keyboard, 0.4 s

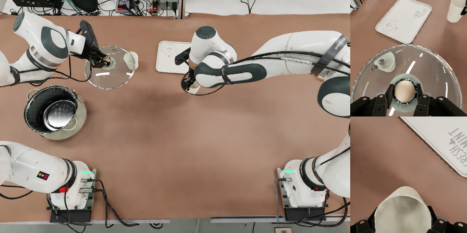R 100 919 523, -4 100 -2, 77 5 64, 77. L -306 796 579, 48 85 22, 41 0 -91, 43. Camera 1033, 1 93 36, 100 -1 0

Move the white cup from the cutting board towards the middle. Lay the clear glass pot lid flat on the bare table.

R> a12 f36 s5 x40 L> x39
